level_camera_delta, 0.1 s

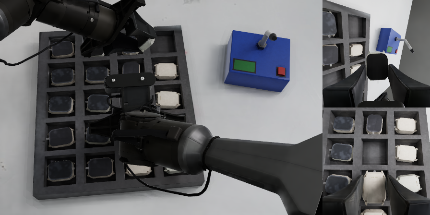R -17 647 270, -6 88 48, 99 2 10, 37. L -11 568 400, 75 64 15, 63 -77 14, 37. Camera 724, 4 91 41, 100 -5 0

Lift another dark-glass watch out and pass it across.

R500500500500500500489 L500500500500500500489
